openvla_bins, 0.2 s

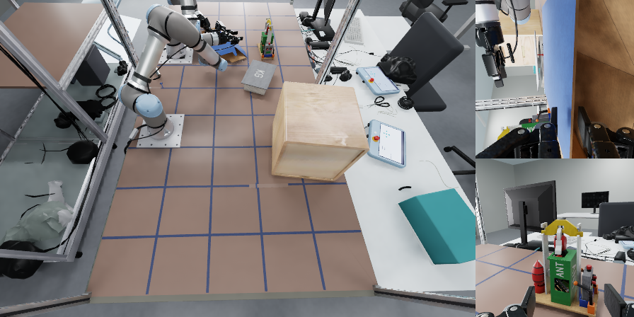R 13 -843 1382, 88 -34 35, 46 78 -42, 73. L -212 -1007 1613, 57 80 -21, -12 33 94, 25. Camera 993, 2 -49 -87

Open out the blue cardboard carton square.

128 128 128 128 128 128 212 130 128 123 117 134 124 70
